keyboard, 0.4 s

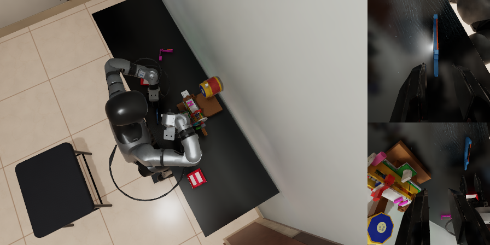R -56 1066 322, 2 95 30, -99 -2 10, 21. L -153 1199 438, 4 73 -68, -100 -1 -8, 27. Camera 1257, 0 96 28, 100 0 0

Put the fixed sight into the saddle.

R> a5 s5 i1 q5 l3 L> x2
